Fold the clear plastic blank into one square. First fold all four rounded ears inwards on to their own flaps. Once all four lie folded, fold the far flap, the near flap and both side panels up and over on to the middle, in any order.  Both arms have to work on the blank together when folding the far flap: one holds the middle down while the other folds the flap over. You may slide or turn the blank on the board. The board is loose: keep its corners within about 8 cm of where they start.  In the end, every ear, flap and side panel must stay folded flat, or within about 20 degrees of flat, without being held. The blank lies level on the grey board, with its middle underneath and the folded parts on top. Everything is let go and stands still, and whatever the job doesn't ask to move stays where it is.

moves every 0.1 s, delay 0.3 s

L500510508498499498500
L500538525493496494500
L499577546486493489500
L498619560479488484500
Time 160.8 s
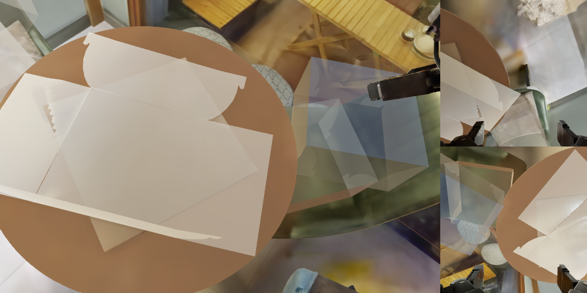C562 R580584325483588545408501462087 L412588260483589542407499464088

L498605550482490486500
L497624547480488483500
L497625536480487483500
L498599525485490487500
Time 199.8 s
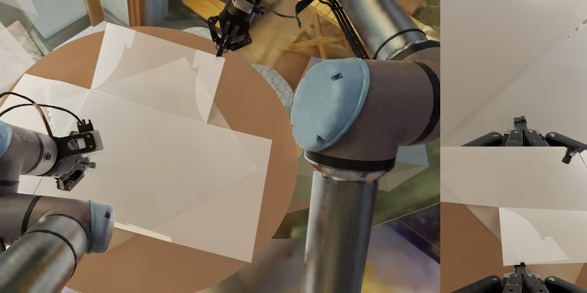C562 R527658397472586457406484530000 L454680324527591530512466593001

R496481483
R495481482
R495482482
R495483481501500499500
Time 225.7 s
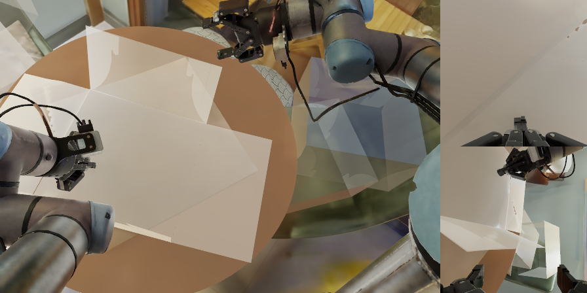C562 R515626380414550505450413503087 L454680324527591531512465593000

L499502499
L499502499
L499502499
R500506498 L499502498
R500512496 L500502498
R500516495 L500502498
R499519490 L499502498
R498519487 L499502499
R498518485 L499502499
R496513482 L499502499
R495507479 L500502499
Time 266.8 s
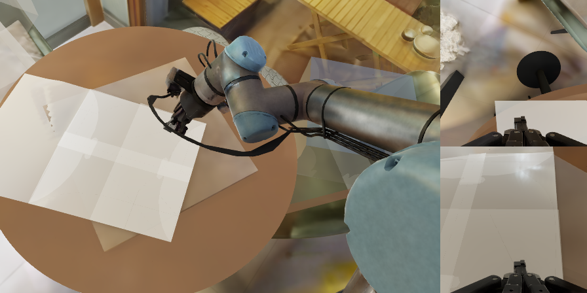C562 R498678352455589495516514598000 L380671319555583487523499597001

R501502499
R501502499
R501502499
R501502499
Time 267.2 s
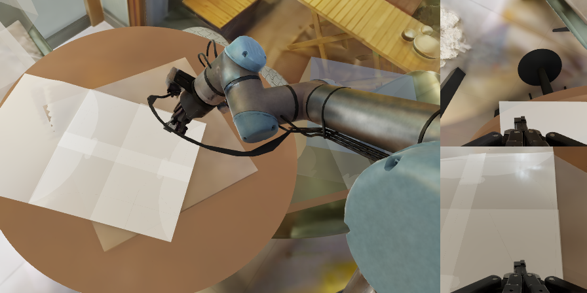C562 R498678352455589495516514598000 L379671319556582487523500597001

R501502499
R501502499
R501502499
R501502499
R501502499
R501502499
R501502499 L500505499
R501502499 L500511499
R501502499 L500517498
R501502499 L500522498
R501502499 L501524498
R501502499 L501525498
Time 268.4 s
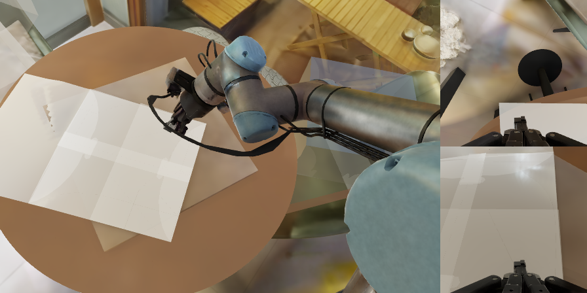C562 R498678352455589495516514598000 L379672319556582487523500597001

R501502499 L501523498
R501502499 L501523499
R501502499 L502523499
R501502499 L502524499
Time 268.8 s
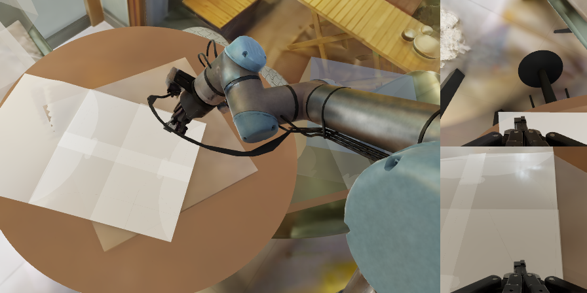C562 R498678352455589495516514598000 L379678318556582487523500597001

R501502499 L502521499
R501502499 L502519499
R501502499 L502518499
R501502499 L505515498
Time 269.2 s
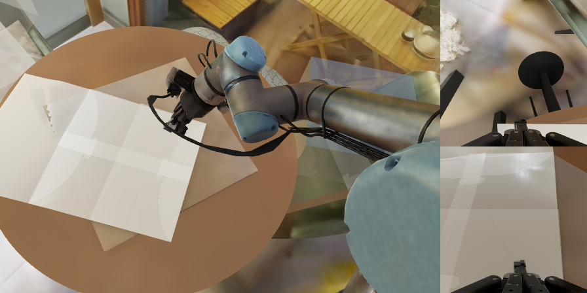C562 R498678352455589495516514598000 L379684318556582487523500597001

R501502499 L508512498
R501502499 L512508497
R501502499 L514505496
R501502499 L516501496
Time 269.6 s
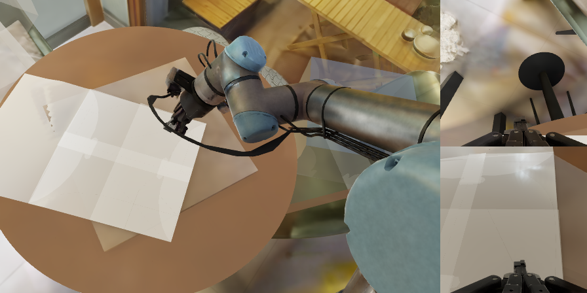C562 R498678352455589495516514598000 L380687318556582487523500597001

R501502499 L516496497
R501502499 L513490498
R501502499 L509484499
R501502499 L505480500
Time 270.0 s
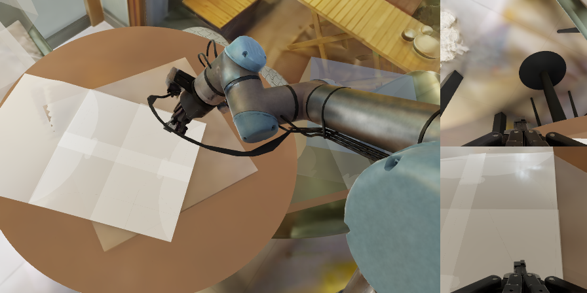C562 R498678352455589495516514598000 L383688317556582487523501597001

R501502499 L503477500
R501502499 L503475499
R501502499 L503474500
R501502499 L503473500
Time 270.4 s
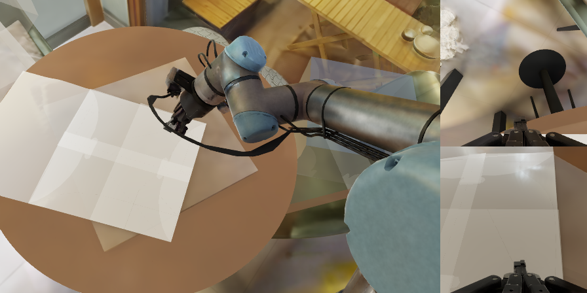C562 R498678352455589495516514598000 L385685316556582487523501597001

R501502499 L504474500
R501502499 L505474500
R501502499 L506474500
R501502499 L507473500
